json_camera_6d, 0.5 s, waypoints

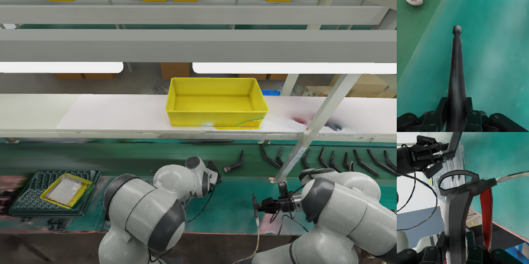R 304 394 912, -93 26 26, 37 72 59, 27. L 56 334 1073, 25 57 78, 42 66 -62, 25. Camera 1106, 0 -68 -73
{"right": {"position": [0.304, 0.394, 0.912], "rotation": [0.032, -0.648, 0.761, 0.367, 0.715, 0.595], "gripper": 0.027}, "left": {"position": [0.056, 0.334, 1.073], "rotation": [0.870, -0.487, 0.074, 0.424, 0.664, -0.616], "gripper": 0.025}}

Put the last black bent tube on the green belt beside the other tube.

{"right": {"position": [0.375, 0.402, 0.930], "rotation": [0.119, -0.613, 0.781, 0.611, 0.665, 0.429], "gripper": 0.000}, "left": {"position": [0.063, 0.306, 1.129], "rotation": [0.784, -0.597, 0.169, 0.577, 0.602, -0.552], "gripper": 0.000}}
